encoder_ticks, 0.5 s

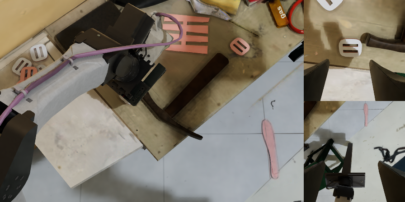R joints -12 86 110 -88 -6 -10, 273 -318 307, 45 0 -89, -1 -100 -1, 87. L joints -33 105 72 -38 3 9, 312 67 53, 24 -21 -95, -67 -74 -1, 66. Camera -16 13 882, 34 0 -94, 0 -100 0
1909,3028,3302,1046,1985,1931,87,1676,3243,2867,1614,2077,2154,66

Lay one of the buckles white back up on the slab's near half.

1909,3028,3302,1046,1985,1931,87,1677,3298,2840,1672,2077,2142,65
